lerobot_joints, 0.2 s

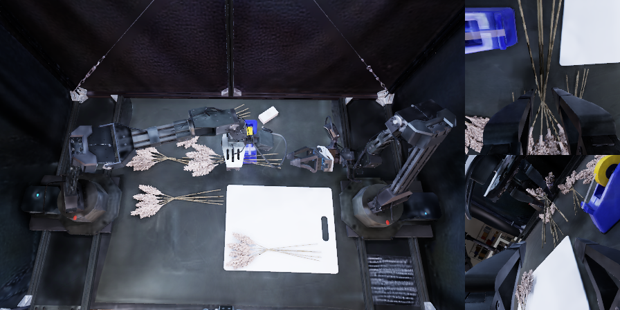R joints -69 18 72 -68 -91 55, 133 -196 121, -1 100 -1, 59 0 -81, 54. L joints 19 31 -24 -8 82 17, 130 -8 125, -12 -5 -99, -99 -3 12, 19. Camera -168 -18 971, 34 1 -94, 2 -100 0
{"right_j1.pos": -69.0, "right_j2.pos": 17.8, "right_j3.pos": 71.9, "right_j4.pos": -68.3, "right_j5.pos": -90.7, "right_j6.pos": 54.6, "right_grip.pos": 98, "left_j1.pos": 19.0, "left_j2.pos": 30.7, "left_j3.pos": -24.0, "left_j4.pos": -7.7, "left_j5.pos": 82.0, "left_j6.pos": 16.7, "left_grip.pos": 35}

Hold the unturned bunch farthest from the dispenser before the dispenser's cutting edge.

{"right_j1.pos": -69.0, "right_j2.pos": 17.8, "right_j3.pos": 71.9, "right_j4.pos": -68.3, "right_j5.pos": -90.7, "right_j6.pos": 54.6, "right_grip.pos": 100, "left_j1.pos": 19.0, "left_j2.pos": 30.4, "left_j3.pos": -24.0, "left_j4.pos": -7.7, "left_j5.pos": 82.0, "left_j6.pos": 16.7, "left_grip.pos": 0}
